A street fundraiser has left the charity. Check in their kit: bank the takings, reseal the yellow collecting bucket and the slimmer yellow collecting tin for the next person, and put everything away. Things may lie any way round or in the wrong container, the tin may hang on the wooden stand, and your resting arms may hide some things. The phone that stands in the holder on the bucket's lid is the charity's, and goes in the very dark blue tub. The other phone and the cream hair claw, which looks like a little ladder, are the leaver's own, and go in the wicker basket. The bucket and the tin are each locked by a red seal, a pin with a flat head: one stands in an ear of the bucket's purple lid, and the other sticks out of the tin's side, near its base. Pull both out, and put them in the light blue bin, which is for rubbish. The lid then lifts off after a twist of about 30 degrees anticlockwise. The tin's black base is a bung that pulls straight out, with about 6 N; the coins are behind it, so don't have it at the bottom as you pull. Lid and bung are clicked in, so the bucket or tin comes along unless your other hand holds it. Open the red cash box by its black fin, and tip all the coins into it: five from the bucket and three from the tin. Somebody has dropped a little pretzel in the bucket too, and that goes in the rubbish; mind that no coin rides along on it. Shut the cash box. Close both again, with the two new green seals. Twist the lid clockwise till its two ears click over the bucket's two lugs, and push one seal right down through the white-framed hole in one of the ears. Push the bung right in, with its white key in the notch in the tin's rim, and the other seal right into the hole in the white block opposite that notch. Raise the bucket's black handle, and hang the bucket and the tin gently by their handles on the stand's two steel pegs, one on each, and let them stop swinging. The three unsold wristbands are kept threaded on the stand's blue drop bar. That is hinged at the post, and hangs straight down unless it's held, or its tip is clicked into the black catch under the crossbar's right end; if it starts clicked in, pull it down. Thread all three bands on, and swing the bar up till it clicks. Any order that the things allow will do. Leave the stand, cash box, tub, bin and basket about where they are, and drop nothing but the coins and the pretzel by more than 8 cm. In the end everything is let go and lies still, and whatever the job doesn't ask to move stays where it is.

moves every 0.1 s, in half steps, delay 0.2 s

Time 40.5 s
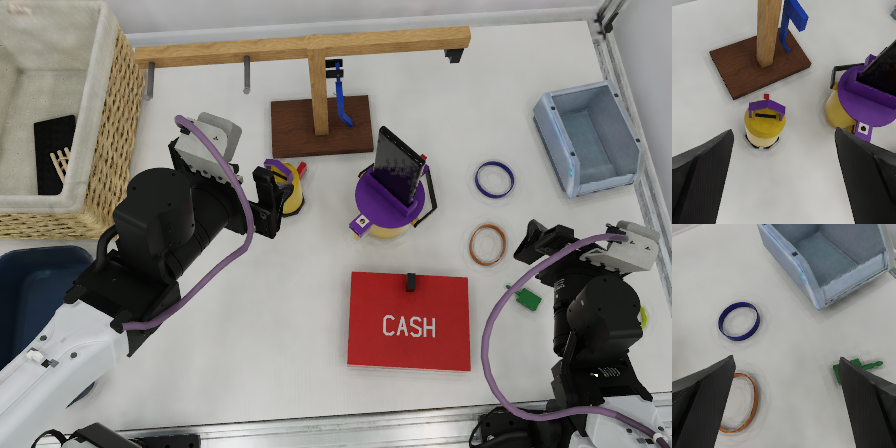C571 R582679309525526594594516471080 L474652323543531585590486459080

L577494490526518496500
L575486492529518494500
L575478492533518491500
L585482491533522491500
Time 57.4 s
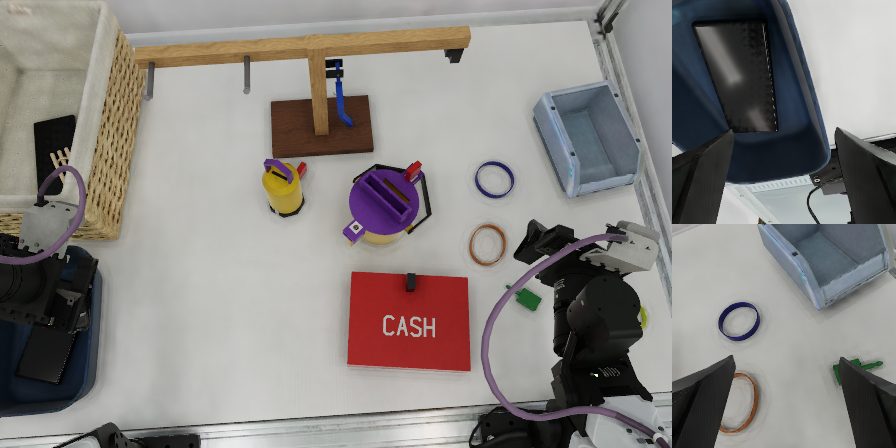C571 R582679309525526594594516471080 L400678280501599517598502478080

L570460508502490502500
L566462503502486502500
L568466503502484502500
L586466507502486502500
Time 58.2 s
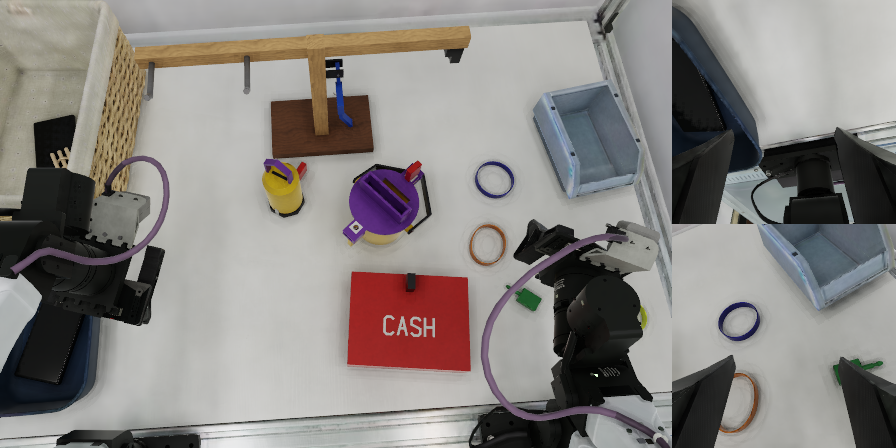C571 R582679309525526594594516471080 L423673282500599514598503479080

L568478507502488502500
L566484507502486502500
L570486508502484502500
L585486511502486504500
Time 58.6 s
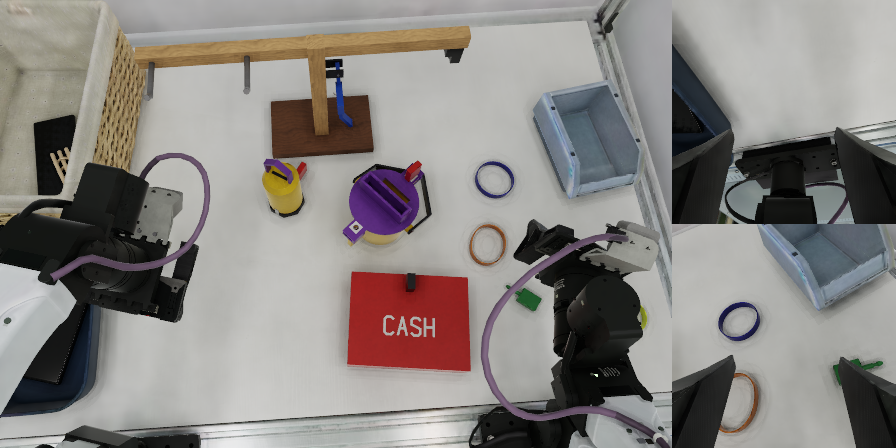C571 R582679309525526594594516471080 L435672283500599516598503480080

L569484510502488502500
L567486511504486502460
L569488512506484502460
L585488515506486502465
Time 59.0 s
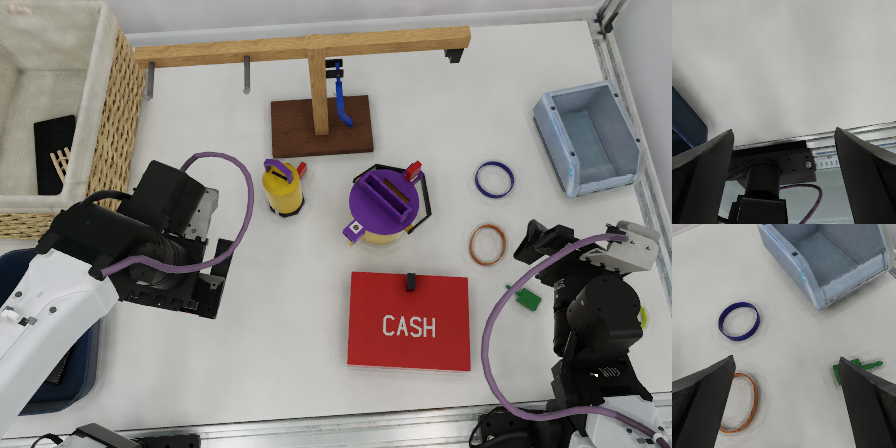C571 R582679309525526594594516471080 L446672283498599515598505482075

L569488512504490500492
L567490511506488500495
L571490514508486501500
L589490517510488501500
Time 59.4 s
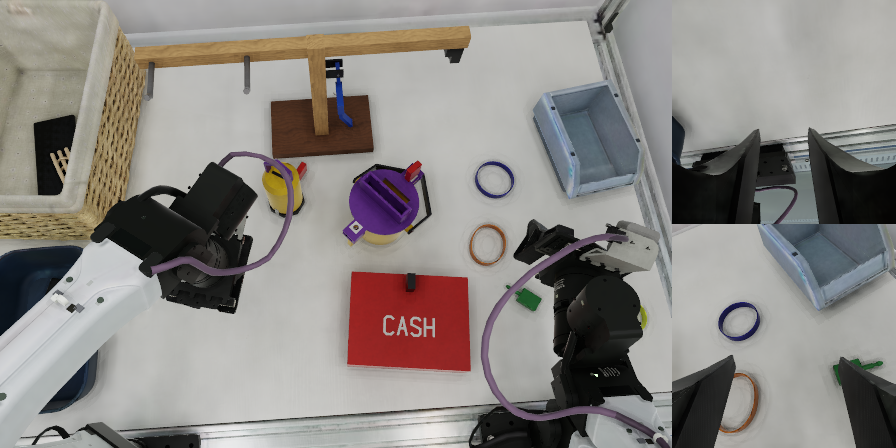C571 R582679309525526594594516471080 L456673284497599514598506483036

L573490514508492501500
L571492514508490501500
L573490518510488499500
L591490521510488499500
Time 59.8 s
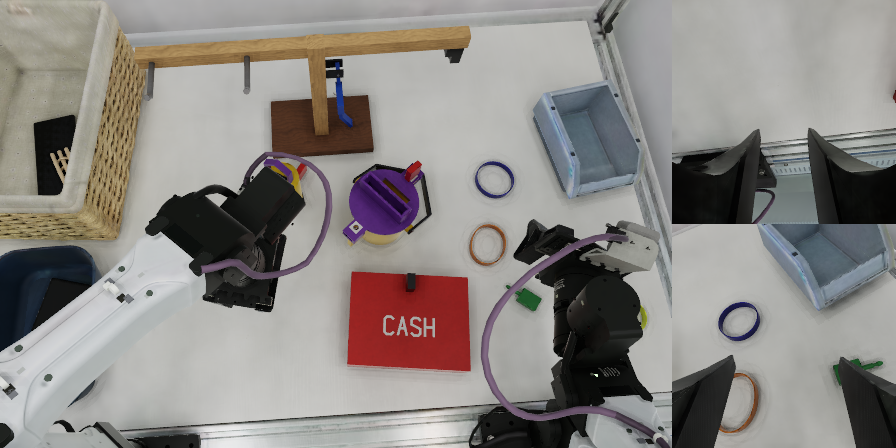C571 R582679309525526594594516471080 L468674285496599515599507485035

L573492512508492499500
L573494512508490499500
L573492512510490501500
L591490517512490499500
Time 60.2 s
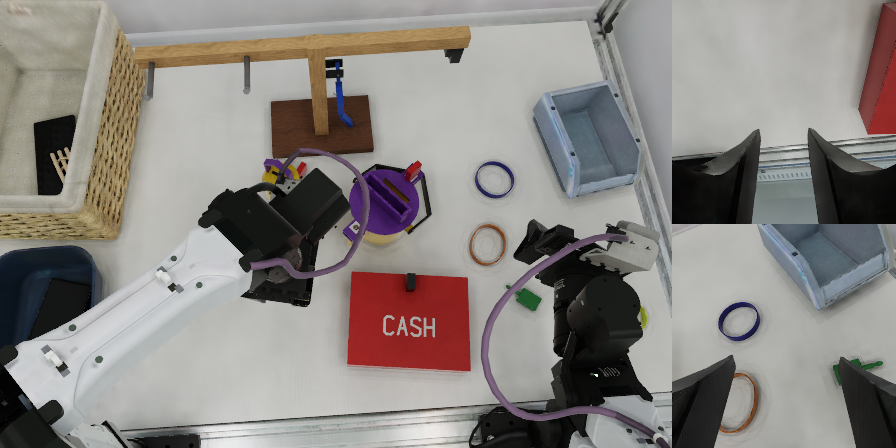C571 R582679309525526594594516471080 L479675286496598517599507487035

L571492510508492501500
L568494507508492501500
L569492512508490499500
L585490515510490499500
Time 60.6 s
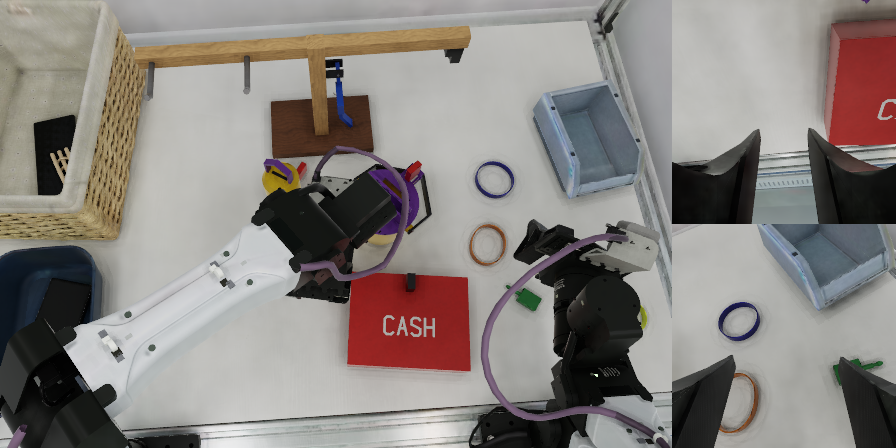C571 R582679309525526594594516471080 L491676288496598520599506488035

L568492505508494501500
L566492501506494500500
L566490501506492500500
L578486508508492499500
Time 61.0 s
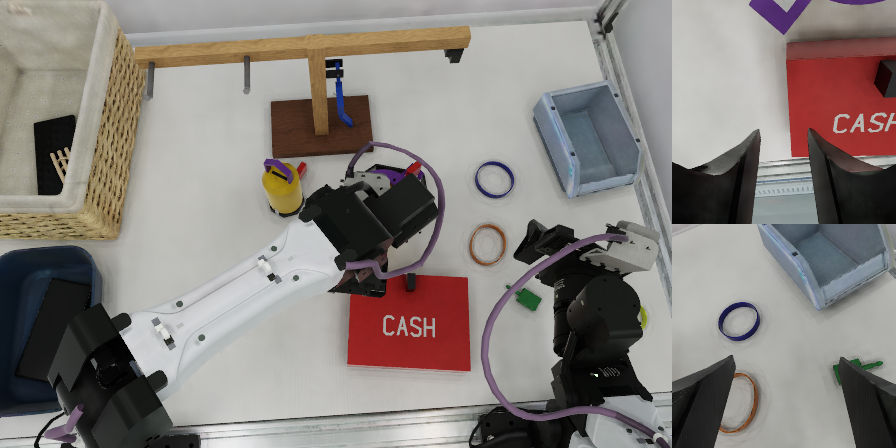C571 R582679309525526594594516471080 L503677290498597523599504490035

L564490503508494501500
L550492498506494502500
L536490497506494502500
L536486503506494502500
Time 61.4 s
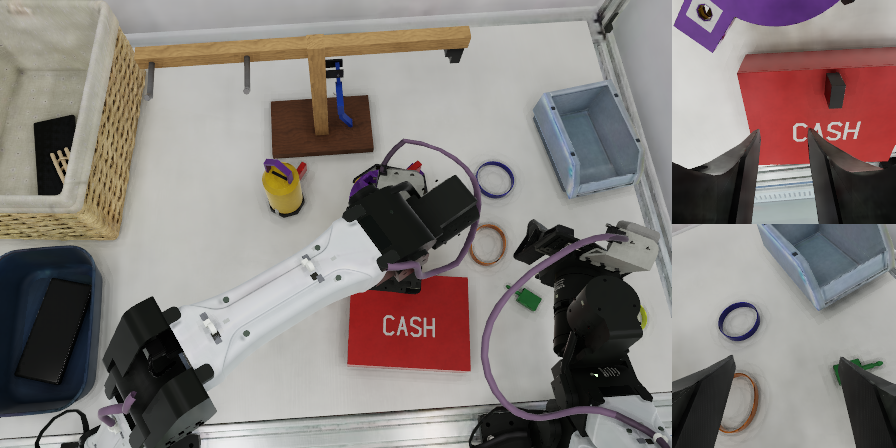C571 R582679309525526594594516471080 L515678292500597525600502491035

L534486501506494502500
L528488498506494502500
L521490494504496502500
L515488493504496502500
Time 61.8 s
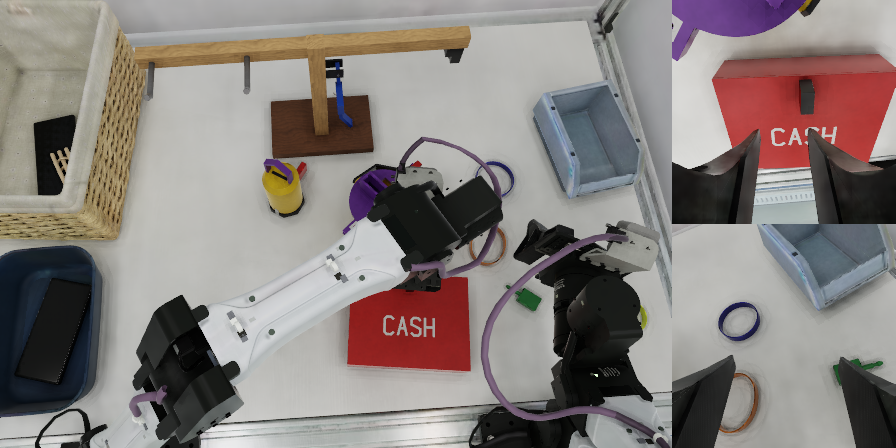C571 R582679309525526594594516471080 L521677293501596527600502492035

L516486497504496502500
L518486497504496502500
L518490495504496502500
L511492493504496504500
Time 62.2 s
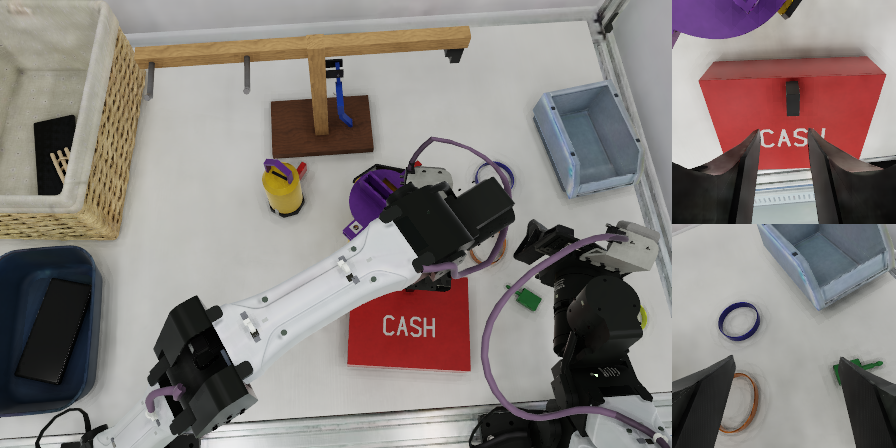C571 R582679309525526594594516471080 L524677293501596527600501493035

L503490492504498504500
L500488494
L498488494
L500488496
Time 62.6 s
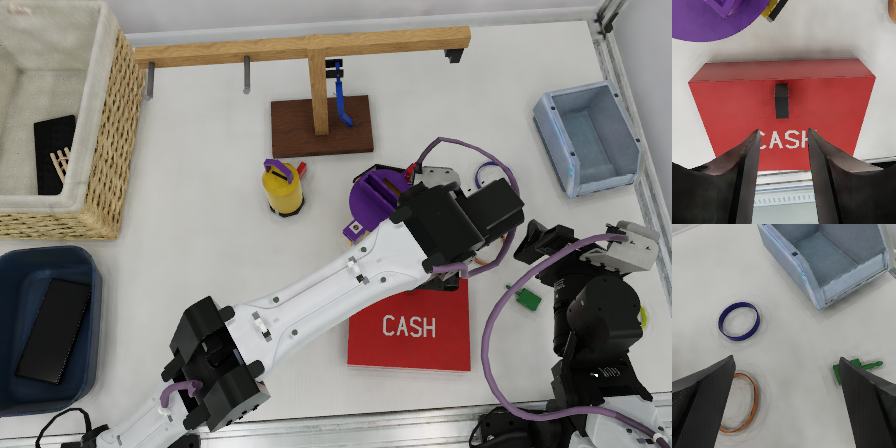C571 R582679309525526594594516471080 L526678293500596527600501493035

L500486496
L500488496
L500492496
hold
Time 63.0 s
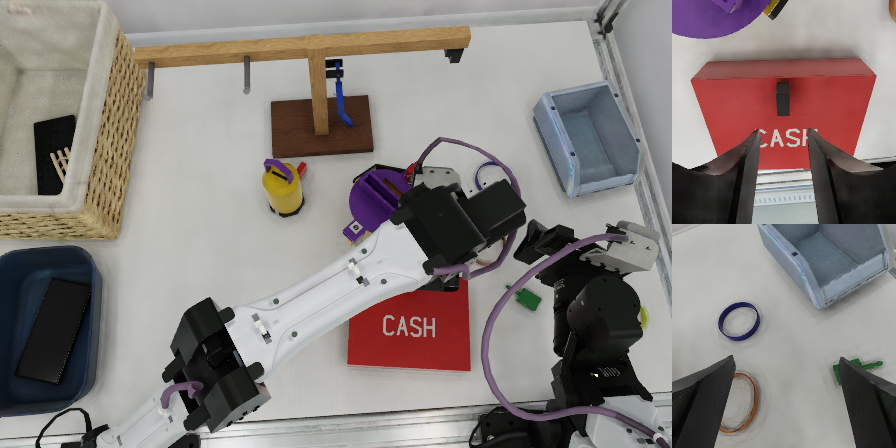C571 R582679309525526594594516471080 L526677293500596528600502494035

hold
hold
hold
hold
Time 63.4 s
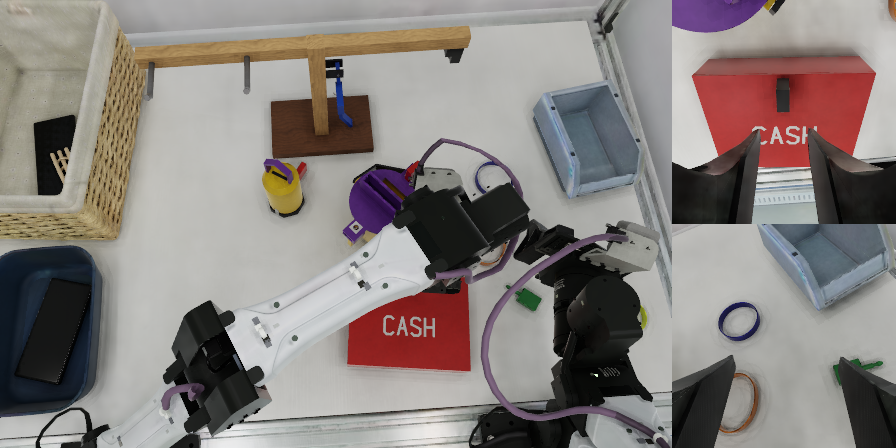C571 R582679309525526594594516471080 L526676292499596529600503494035

L502518506
L501534508
L499548508
L499546510498498500500
L505532512
L509522515502500494500
